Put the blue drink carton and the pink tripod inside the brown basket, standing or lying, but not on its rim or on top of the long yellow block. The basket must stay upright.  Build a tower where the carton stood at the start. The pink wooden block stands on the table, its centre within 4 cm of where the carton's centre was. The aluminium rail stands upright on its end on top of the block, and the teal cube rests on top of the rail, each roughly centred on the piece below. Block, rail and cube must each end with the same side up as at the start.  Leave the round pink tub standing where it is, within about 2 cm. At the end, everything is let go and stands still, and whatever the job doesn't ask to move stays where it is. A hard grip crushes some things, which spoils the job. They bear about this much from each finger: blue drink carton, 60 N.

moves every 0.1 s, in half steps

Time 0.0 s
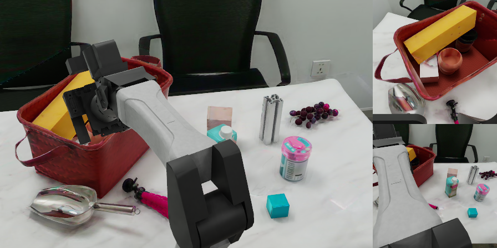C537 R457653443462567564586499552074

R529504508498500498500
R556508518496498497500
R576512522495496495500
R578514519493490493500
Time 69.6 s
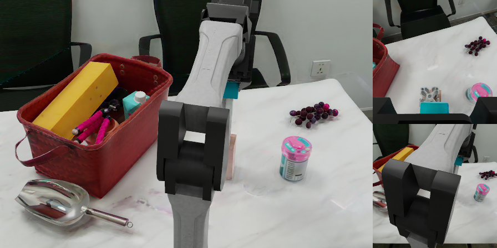C537 R522640469511573568599500485036

R492496557
R493496552
R499496538
R504502527
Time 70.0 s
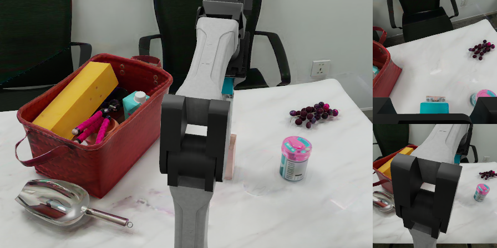C537 R520641474510573568599500486036

R507506521
R506514517
R505524511
R503530504
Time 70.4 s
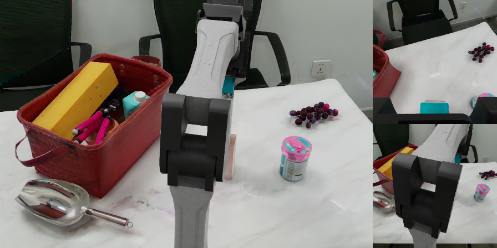C537 R521642476510571569599500486036

R503524504
R502516502
R502506500
hold
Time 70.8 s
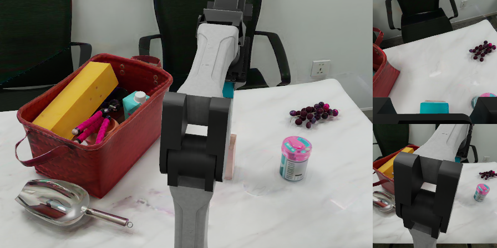C537 R521645477510572569599500485036

hold
hold
R502500500500500500530
R502500500500500500530
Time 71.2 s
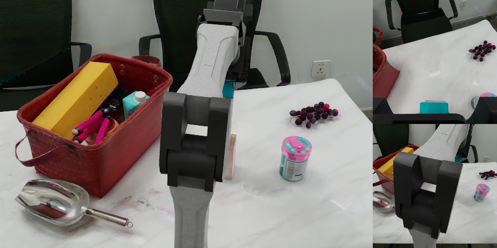C537 R521645477511572569599500485041

R500500500500498500524
hold
hold
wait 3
R499478478
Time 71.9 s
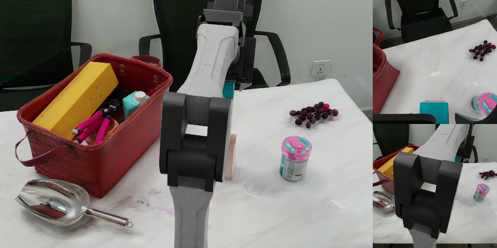C537 R521645477511572569599500485066

R498458457
R496436441
R494412443508500497500
R496396441513500496500
